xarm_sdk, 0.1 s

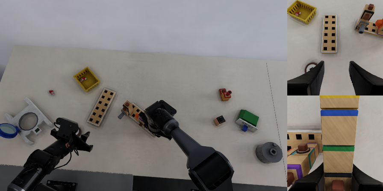R 281 -77 86, 1 -1 -100, -59 -81 0, 31. L 234 217 161, 58 -20 -79, -33 -94 -1, 44. Camera 71 -36 966, 39 2 -92, 6 -100 0
right.set_servo_cartesian([281.0, -77.1, 86.2, 179.8, -0.5, -36.1])
right.set_gripper_position(266)
left.set_servo_cartesian([234.5, 216.6, 160.6, -179.5, -38.1, -19.7])
left.set_gripper_position(373)

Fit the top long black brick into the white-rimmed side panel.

right.set_servo_cartesian([279.7, -77.0, 81.0, 179.7, -0.5, -35.3])
right.set_gripper_position(0)
left.set_servo_cartesian([234.5, 216.8, 160.6, -179.4, -38.1, -19.8])
left.set_gripper_position(375)
